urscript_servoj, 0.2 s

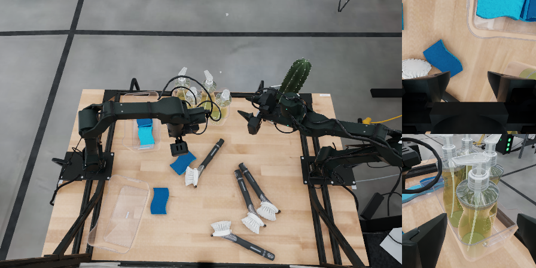R joints -30 65 33 14 0 -1, 188 -133 226, 47 82 -33, 87 -50 0, 62. L joints 15 108 91 -75 -2 0, 91 128 123, 3 5 -100, 97 24 4, 65. Camera -291 27 1039, 40 0 -92, 2 -100 1
servoj([-0.5207, 1.1302, 0.5677, 0.2378, 0.0057, -0.0120]) # right
rq_move(58) # right
servoj([0.2623, 1.8929, 1.5803, -1.3015, -0.0420, 0.0063]) # left
rq_move(46) # left

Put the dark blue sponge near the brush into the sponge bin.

rq_move(56) # right
servoj([0.1903, 1.9780, 1.6100, -1.2211, -0.0019, -0.4152]) # left
rq_move(43) # left
